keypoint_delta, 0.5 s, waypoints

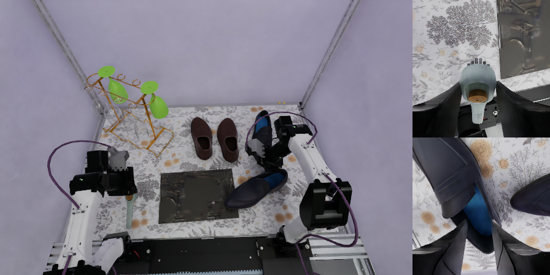R 243 819 411, -41 91 2, 13 3 99, 31. L -299 815 315, 21 88 43, 98 -21 -6, 43. Camera 973, 0 83 56, 100 0 0

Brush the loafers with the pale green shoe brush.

R513515535517497465476494453 L500500500458509502542491497
